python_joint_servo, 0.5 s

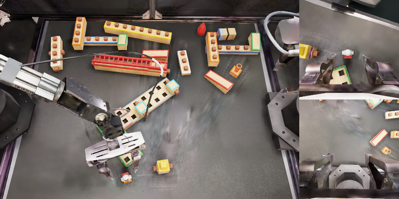R joints 4 -43 29 -2 86 3, -4 -278 287, -1 31 -95, 100 2 -1, 54. L joints -11 17 25 -41 39 -94, -168 75 48, -47 -15 -87, -33 94 2, 57. Camera -254 2 729, 41 0 -91, 1 -100 0
right.servo_j([0.076, -0.744, 0.508, -0.029, 1.503, 0.058])
right.gripper.move(0.054)
left.servo_j([-0.190, 0.292, 0.445, -0.707, 0.684, -1.643])
left.gripper.move(0.057)

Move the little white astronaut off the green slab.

right.gripper.move(0.053)
left.servo_j([-0.214, 0.342, 0.432, -0.743, 0.639, -1.611])
left.gripper.move(0.056)
